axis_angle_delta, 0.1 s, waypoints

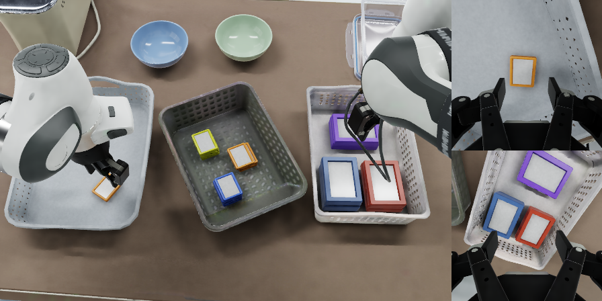R 453 -238 170, 0 -1 -100, 47 -88 0, 77. L 373 271 65, -1 1 -100, -44 -90 0, 56. Camera 11 -2 858, 48 4 -88, 8 -100 -1

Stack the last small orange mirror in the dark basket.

right position: 0.0 0.0 0.0; rotation: 0.06 0.14 -0.99 0.4
left position: 0.1 0.6 -1.4; rotation: -0.17 -0.16 -0.97 3.0; gripper: 5.7
